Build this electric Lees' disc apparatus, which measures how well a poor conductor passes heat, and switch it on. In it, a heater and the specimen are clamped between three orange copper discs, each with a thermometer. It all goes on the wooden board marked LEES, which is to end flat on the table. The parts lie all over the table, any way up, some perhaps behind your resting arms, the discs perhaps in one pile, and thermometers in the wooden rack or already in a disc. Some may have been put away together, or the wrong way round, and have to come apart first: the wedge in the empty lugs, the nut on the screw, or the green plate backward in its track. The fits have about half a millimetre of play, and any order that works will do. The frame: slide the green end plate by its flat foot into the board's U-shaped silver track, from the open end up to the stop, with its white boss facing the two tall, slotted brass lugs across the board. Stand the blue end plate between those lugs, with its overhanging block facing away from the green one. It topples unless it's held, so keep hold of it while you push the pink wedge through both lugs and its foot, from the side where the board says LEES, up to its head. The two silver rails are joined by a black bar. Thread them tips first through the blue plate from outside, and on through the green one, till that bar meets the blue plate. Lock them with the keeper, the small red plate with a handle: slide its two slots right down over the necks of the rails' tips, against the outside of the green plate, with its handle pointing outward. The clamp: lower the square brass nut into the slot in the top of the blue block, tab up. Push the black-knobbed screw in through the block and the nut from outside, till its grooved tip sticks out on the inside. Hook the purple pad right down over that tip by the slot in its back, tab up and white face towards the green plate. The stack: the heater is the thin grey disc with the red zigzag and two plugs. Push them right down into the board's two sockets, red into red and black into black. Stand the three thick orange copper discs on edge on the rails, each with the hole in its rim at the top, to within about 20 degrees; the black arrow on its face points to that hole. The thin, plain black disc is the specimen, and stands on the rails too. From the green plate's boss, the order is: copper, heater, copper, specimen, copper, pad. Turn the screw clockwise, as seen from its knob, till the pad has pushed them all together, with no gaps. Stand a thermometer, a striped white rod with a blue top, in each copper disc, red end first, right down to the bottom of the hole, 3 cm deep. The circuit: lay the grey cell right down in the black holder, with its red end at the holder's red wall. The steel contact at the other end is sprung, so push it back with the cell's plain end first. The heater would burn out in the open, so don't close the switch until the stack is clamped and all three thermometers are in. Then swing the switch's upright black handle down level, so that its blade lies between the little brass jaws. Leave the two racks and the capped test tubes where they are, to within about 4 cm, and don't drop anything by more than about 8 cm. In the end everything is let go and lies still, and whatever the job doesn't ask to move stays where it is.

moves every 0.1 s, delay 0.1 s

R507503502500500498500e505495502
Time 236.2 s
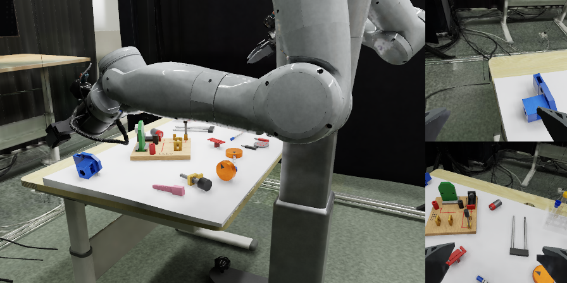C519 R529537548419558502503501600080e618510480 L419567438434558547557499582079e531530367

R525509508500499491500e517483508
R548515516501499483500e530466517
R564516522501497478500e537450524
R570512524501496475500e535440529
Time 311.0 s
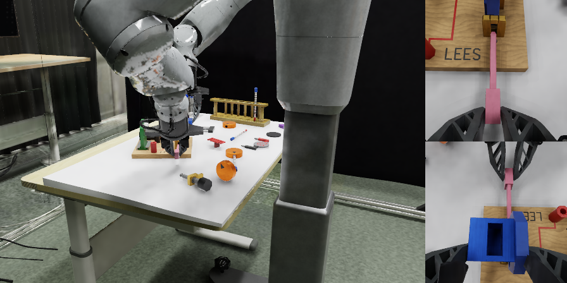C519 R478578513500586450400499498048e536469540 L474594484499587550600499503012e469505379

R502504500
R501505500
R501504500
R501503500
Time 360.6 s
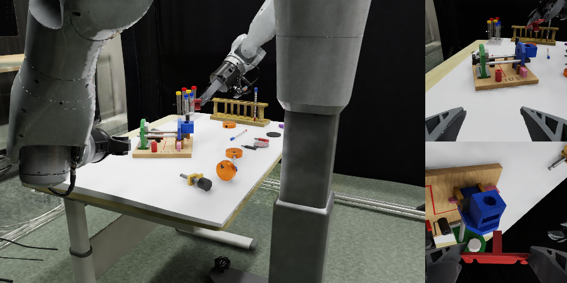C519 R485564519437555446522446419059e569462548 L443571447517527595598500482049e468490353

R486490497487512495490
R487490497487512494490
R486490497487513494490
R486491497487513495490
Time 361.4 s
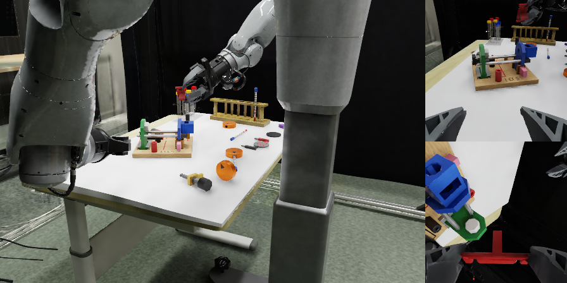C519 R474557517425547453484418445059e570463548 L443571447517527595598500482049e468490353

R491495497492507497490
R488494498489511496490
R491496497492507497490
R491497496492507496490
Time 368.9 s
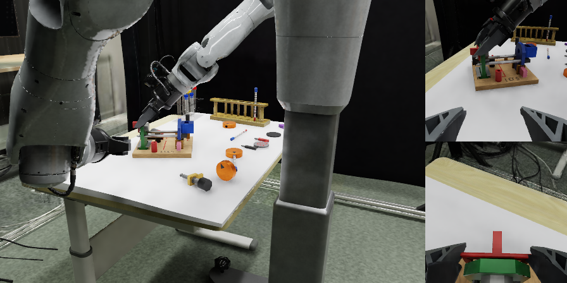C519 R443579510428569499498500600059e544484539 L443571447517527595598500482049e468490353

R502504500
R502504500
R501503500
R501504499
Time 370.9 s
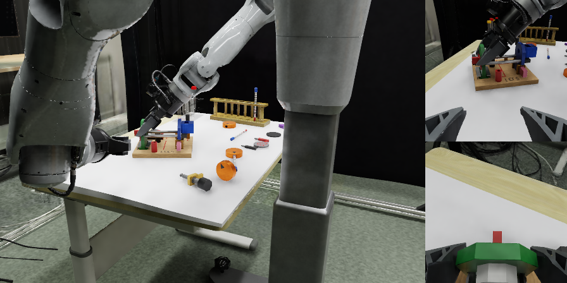C519 R443586511428569499498500600059e542487537 L443571447517527595598500482049e468490353

R501503499
R501503499
R502503499
R502503499
R500500500
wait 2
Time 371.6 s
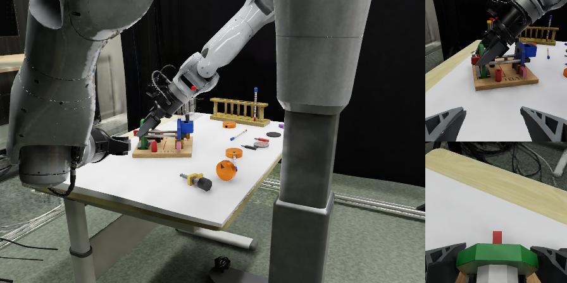C519 R443586511428569499498500600059e542488537 L443571447517527595598500482049e468490353

hold
hold
R500501500500500500515
R500501500500500500515
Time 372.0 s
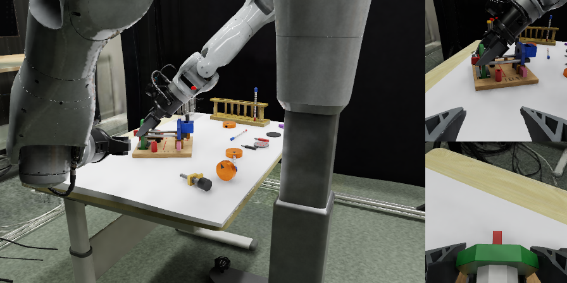C519 R443586511428569499498500600060e542487537 L443571447517527595598500482049e468490353

R503498500500500500513
R506494500
R509491500
R510489501
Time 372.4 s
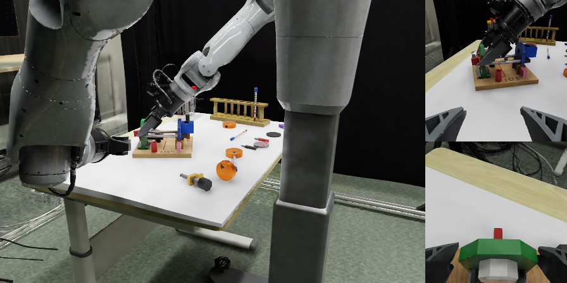C519 R446584510428569499498500600072e545486539 L443571447517527595598500482049e468490353

R514486500
R516484501
R510477501
R503470501
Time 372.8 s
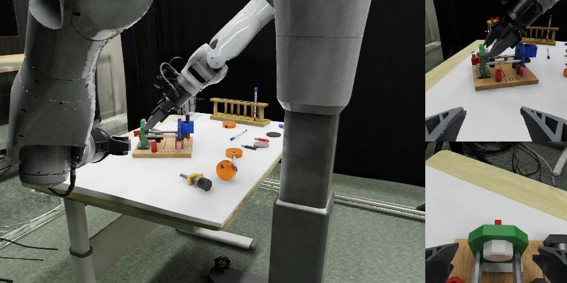C519 R451578510429570499498500600072e549482542 L443571447517527595598500482049e468490353

R498465500
R497465500
R498478501
R498490501
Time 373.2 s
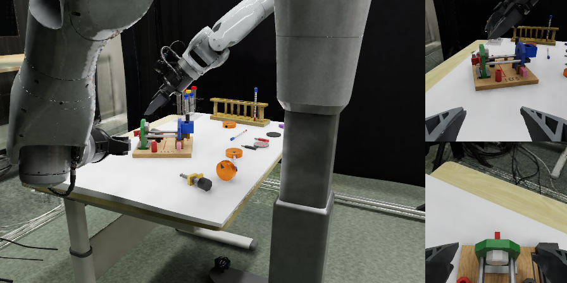C519 R450567511428569498498500600072e553478544 L443571447517527595598500482049e468490353

hold
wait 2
L503502503e501502501
L510508512500499498500e503508503
L520515524500498497500e506516506
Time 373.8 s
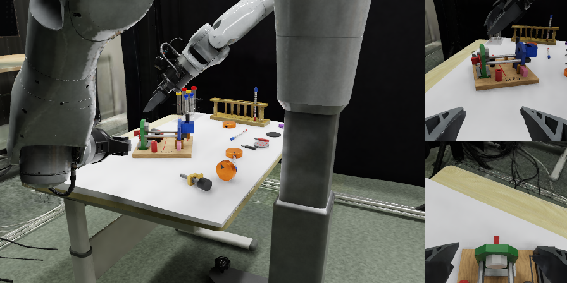C519 R450567511428569499498500600072e553477544 L444573449516527595599500483049e469492354

L530519535500496496500e510523507
L537521542500494496500e514528508
L541520547501493496500e519533509
L541517548501491497500e525535509
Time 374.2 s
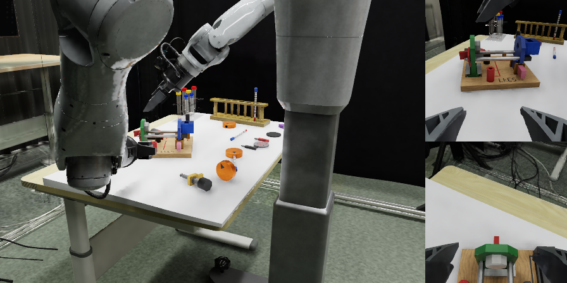C519 R450567511428569499498500600072e553477544 L457582464510528596600496491049e474502357

L536512545502488498500e530536507
L529506540502486499500e534534506
L521503533501484500500e536531504
L512499525501483501500e537527503
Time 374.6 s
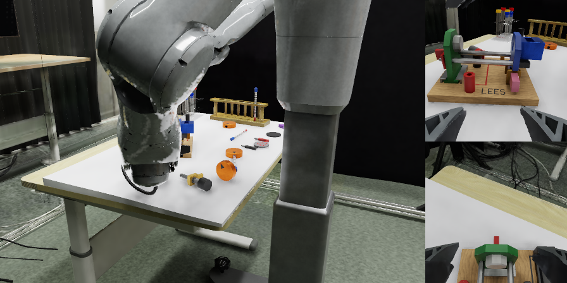C519 R450567511428569499498500600072e553477544 L467586481491527596599497510049e486514360

L504497516501483501500e535522502
L498496508500484501500e530516501
L496497503499487502500e524511500
L498497501500492501500e515507500
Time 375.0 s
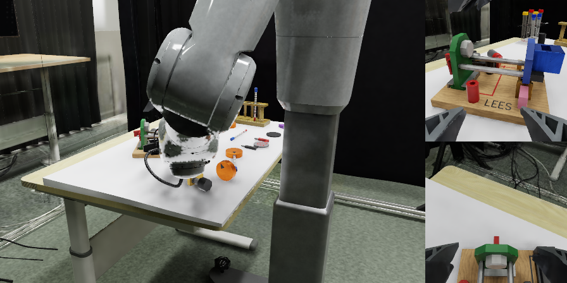C519 R450567511428569499498500600072e553477544 L467585485470527591595500531049e497521360

Le507503500
hold
hold
hold
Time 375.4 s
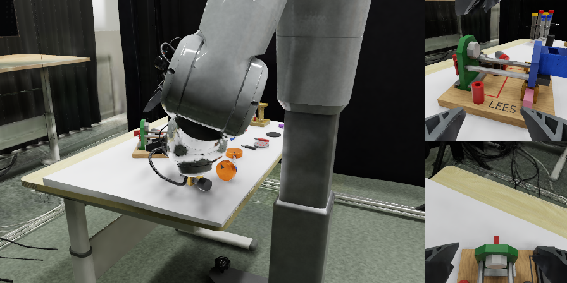C519 R450567511428569499498500600072e553477544 L467584485467526591594500534049e499523360

hold
R497501504500501500500e499501499
R490502516502505499500e495504498
R482503531503510497500e490508496
R475504542503515496500e485512493
R473504551503519495500e482515490
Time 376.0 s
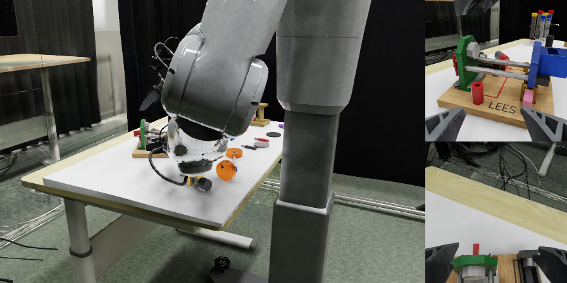C519 R444567522431572510511496599072e550480543 L467584485467526591594500534049e500523360

R476506553501522493500e480518488
R483509552498524491500e479520485
R492514546495524489500e480522483
R502520538492524488500e481522482
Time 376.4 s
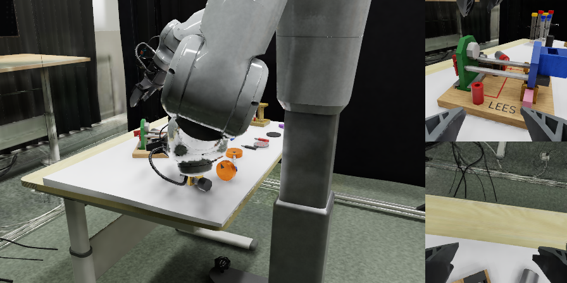C519 R438571543448580529542494591072e542487537 L467584485467526591594500534049e500523360

R512525526488524488500e483522481
R520529515486521487500e486521481
R523530506486518488500e488519482
R523529498487514489500e490516484
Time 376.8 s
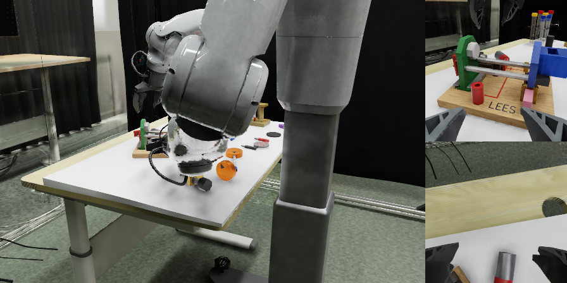C519 R445581551473593526566499575072e536494531 L467584485467526591594500534049e500523360

R520524494489510491500e493512487
R513515495493506495500e496507492
R506507497497503498500e499503497
R502503499
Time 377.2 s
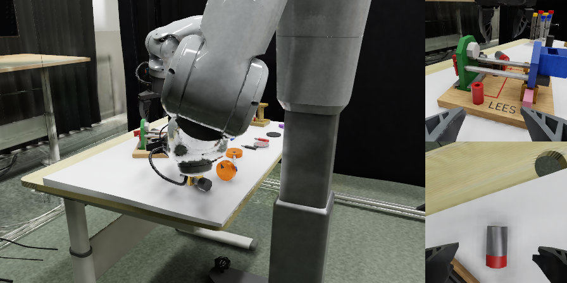C519 R450587549483597518573501568072e534498527 L467584485467526591594500534049e500523360

hold
hold
hold
hold
R499505500500500500468
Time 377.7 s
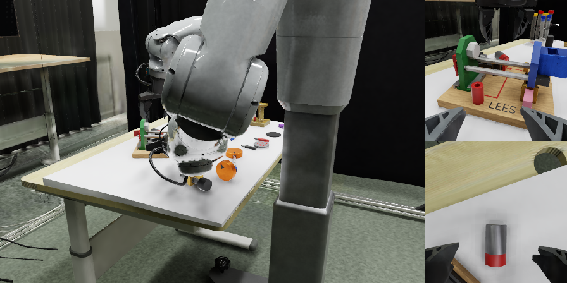C519 R450587549483597518573501568067e533498526 L467584485467526591594500534049e500523360

R499509500500500500468
R499510501500500500480
R499510502
R499512503
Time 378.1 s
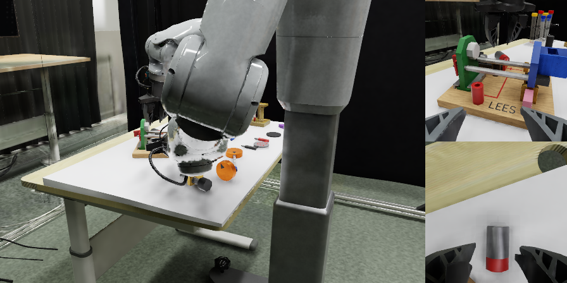C519 R449591549482597518573501568042e532499525 L467584485467526591594500534049e500523360

R498514502
R499509501
R500507501
R499507503
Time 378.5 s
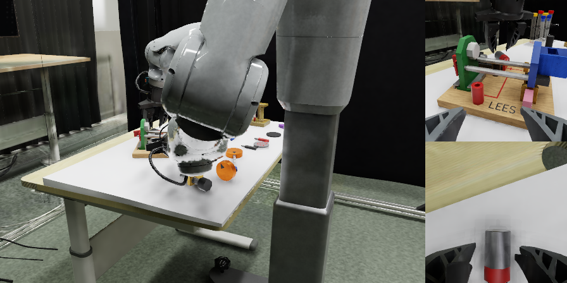C519 R449595550482597518573501568042e529499522 L467584485467526591594500534049e500523360

R499508502
R499507501
R499505501
R500504501
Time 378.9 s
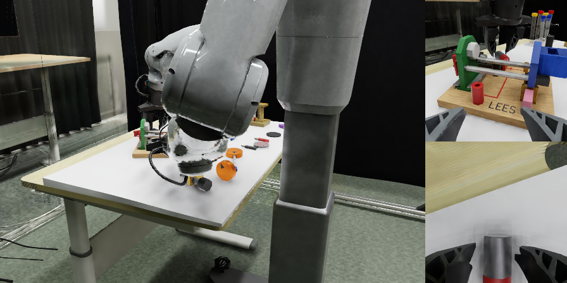C519 R448598550482597518573501568042e527499520 L467584485467526591594500534049e500523360

R500502501
hold
R500500500500500499460
R500500500500500499460
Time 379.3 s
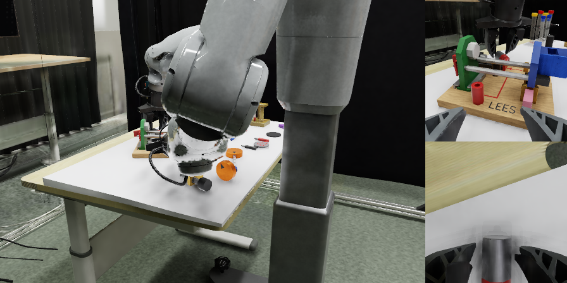C519 R449598550483597518574501568027e526499519 L467584485467526591594500534049e500523360

R499500500500500500474
R500500501500500500477
R500500501500500500477
R500500501500500500477
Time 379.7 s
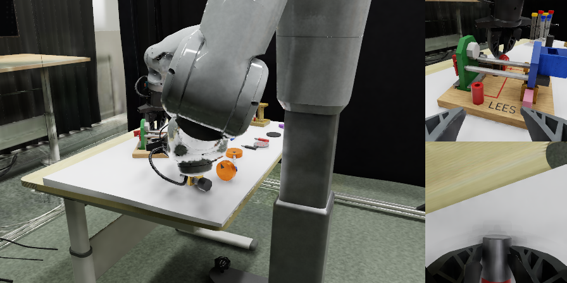C519 R448598551483597517574501567025e526499519 L467584485467526591594500534049e500523360

R500496500
R500492500
R500488500
R500485500
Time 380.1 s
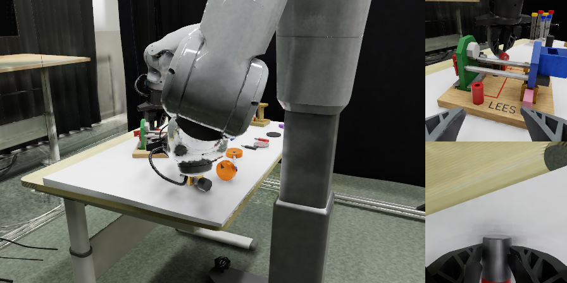C519 R448595551483597518574500568025e527498521 L467584485467526591594500534049e500523360

R500480500
R499477500
R499485501
R499494500
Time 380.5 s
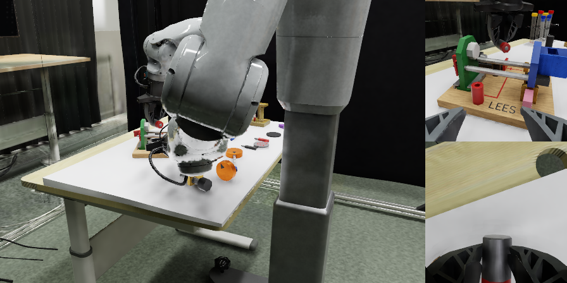C519 R448588551483597517574501568025e530497525 L467584485467526591594500534049e500523360

hold
hold
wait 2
R497498500501498501490e500499501
R490495498502492503490e500496503
